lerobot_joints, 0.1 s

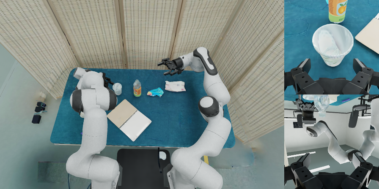R joints -35 78 59 -52 26 75 30, 660 -112 297, -43 90 0, -90 -43 0, 85. L joints -8 47 28 -96 -67 104 97, 631 268 61, 3 -70 -71, -100 -3 -1, 85. Camera -86 15 1228, 50 1 -87, 3 -100 1
{"right_j1.pos": -34.6, "right_j2.pos": 77.5, "right_j3.pos": 59.2, "right_j4.pos": -51.5, "right_j5.pos": 25.8, "right_j6.pos": 75.0, "right_j7.pos": 29.8, "right_grip.pos": 100, "left_j1.pos": -8.3, "left_j2.pos": 46.8, "left_j3.pos": 28.1, "left_j4.pos": -96.0, "left_j5.pos": -67.5, "left_j6.pos": 104.5, "left_j7.pos": 97.4, "left_grip.pos": 100}

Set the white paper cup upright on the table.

{"right_j1.pos": -34.6, "right_j2.pos": 77.5, "right_j3.pos": 59.2, "right_j4.pos": -51.6, "right_j5.pos": 25.8, "right_j6.pos": 75.0, "right_j7.pos": 29.8, "right_grip.pos": 100, "left_j1.pos": -5.8, "left_j2.pos": 45.2, "left_j3.pos": 29.6, "left_j4.pos": -93.4, "left_j5.pos": -63.7, "left_j6.pos": 99.2, "left_j7.pos": 96.1, "left_grip.pos": 100}
